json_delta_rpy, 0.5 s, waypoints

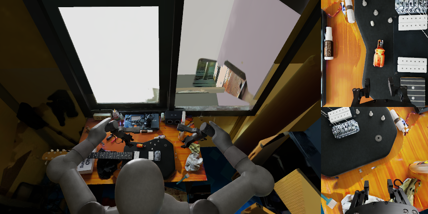R 476 -227 151, 15 48 -86, 95 -30 0, 36. L 523 150 114, 9 -41 -91, -100 -5 -7, 37. Camera -115 -46 1165, 69 -2 -73, -3 -100 0

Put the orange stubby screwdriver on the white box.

{"right": {"position": {"x": -6.8, "y": -54.0, "z": 1.9}, "rotation": {"roll": -0.5, "pitch": 0.0, "yaw": -1.9}, "grip": 0.52}, "left": {"position": {"x": 2.0, "y": -49.1, "z": 0.2}, "rotation": {"roll": -0.4, "pitch": -1.0, "yaw": -8.2}, "grip": 0.55}}
